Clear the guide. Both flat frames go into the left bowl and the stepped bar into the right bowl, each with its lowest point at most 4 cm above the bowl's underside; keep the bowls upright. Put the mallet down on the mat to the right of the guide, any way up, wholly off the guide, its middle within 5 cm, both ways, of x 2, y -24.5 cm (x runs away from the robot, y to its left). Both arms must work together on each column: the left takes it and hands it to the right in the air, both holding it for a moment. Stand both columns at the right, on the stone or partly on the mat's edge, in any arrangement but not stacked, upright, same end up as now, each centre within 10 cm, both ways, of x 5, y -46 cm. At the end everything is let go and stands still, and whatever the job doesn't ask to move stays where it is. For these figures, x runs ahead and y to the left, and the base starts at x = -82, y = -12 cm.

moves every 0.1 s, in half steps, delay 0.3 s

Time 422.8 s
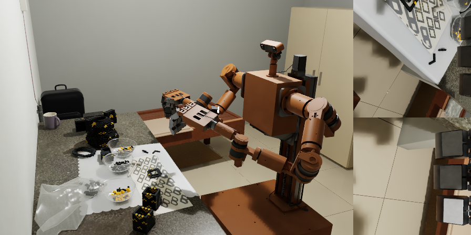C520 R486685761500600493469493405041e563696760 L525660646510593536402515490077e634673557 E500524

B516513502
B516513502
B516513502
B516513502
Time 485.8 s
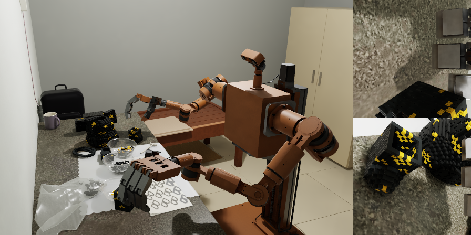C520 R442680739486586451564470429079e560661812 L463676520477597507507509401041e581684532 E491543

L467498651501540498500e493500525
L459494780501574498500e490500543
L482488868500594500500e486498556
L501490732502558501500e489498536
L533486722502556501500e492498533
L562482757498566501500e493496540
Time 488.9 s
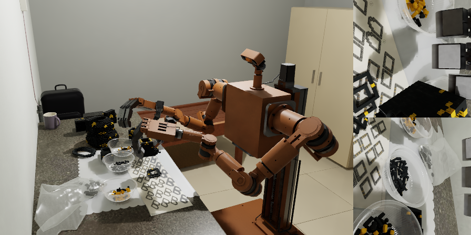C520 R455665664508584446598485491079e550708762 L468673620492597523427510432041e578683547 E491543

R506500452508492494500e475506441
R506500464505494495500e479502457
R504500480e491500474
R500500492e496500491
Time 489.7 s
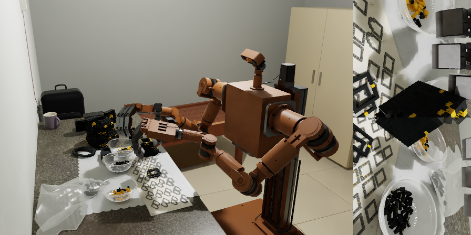C520 R458666648519586453598479500079e542711742 L468673619492597523427510432041e578683547 E491543

R509516477e511502491
R528550433e537508473
R535558421e542508468
R523530457e522504481
R507506490
hold
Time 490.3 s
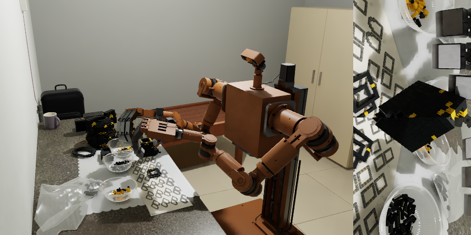C520 R463674637520586454598478500079e546712740 L468673620492597523427510432041e578683547 E491543

hold
hold
R494494498500500500482
R488490497500498500482
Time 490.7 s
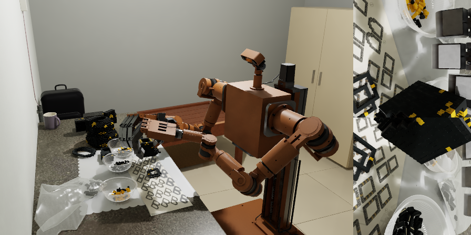C520 R464675636520586453598478500079e548713738 L468673619492597523427510432041e578683547 E491543

R490494497500500500485
R496496499500500500480
hold
hold
hold
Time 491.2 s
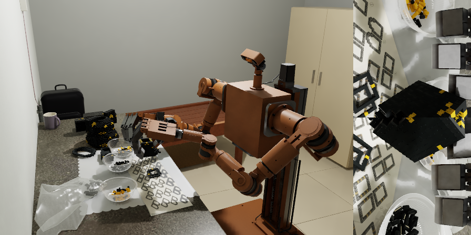C520 R462674635519587454598479500042e546713737 L468673619492597523427510432041e578683547 E491543

hold
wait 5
L504498501500500500535
L508498502500500500535
L506500502500500500511
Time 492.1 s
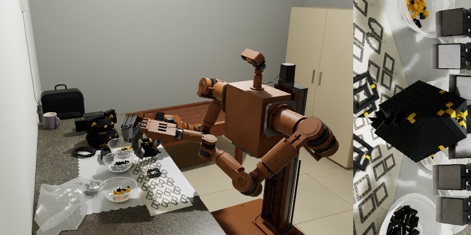C520 R462674635519587454598479501042e546713737 L468673619492597523427510432041e578683547 E491543

L500500500
L503488488
L509476478
L519454457e493482452
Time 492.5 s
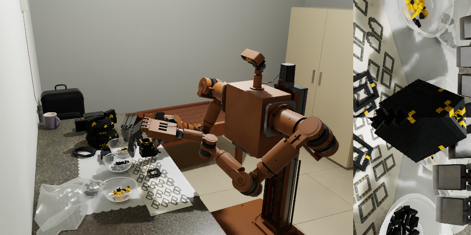C520 R462674635519587454598479501042e546713737 L469672619491597523427510432076e578683546 E491543

L524434440e489472437
L526426432500500500492
L528428433500500500492
L515458461
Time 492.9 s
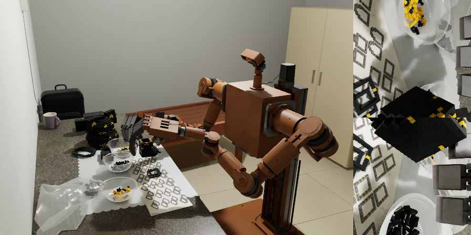C520 R462674635519587454598479501042e546713737 L472666613492597523427510432076e577681541 E491543

L503488488
hold
hold
hold
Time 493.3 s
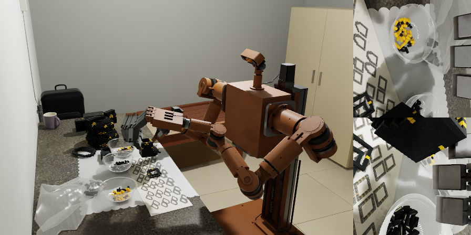C520 R462674635519587454598479501042e546713737 L476653602490597522428508431067e576676531 E491543

hold
R498502506e503500503
R493504523500504500500e506500523
R487506546498508501500e509498548
R477510572497510503500e512492574
R476510591497512503500e516486596
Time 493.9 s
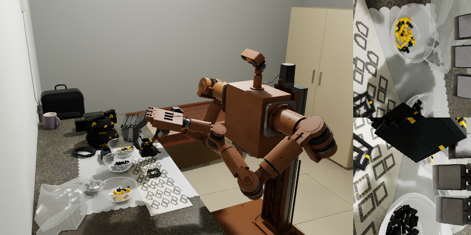C520 R461674637520586453598478500042e547712741 L476653602490597522428508431068e576676531 E491543

R478506606496514505500e518474616
R480500619496516505500e522460631
R484490627494516505500e522444640
R483482630500516508500e519424643
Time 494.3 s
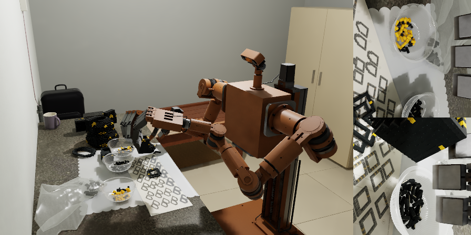C520 R456676655512586450598482492042e550709758 L476653602490597522428508431068e576676531 E491543

R487472625502514507500e511404643
R494460613496512501500e503382640
R496452601494510500500e496366628
R494452586498510499500e487356609
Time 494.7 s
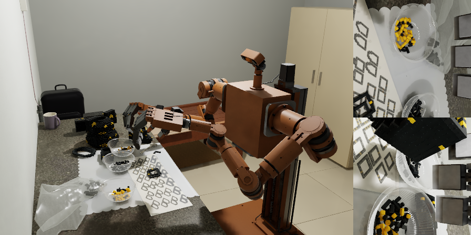C520 R453673678503585448597486482042e553697782 L476653602490597522428508431068e576676531 E491543

R490452570501508498500e474346590
R489456551499508496500e462344568
R488462536502508494500e451346548
R486472521502506492500e444354528
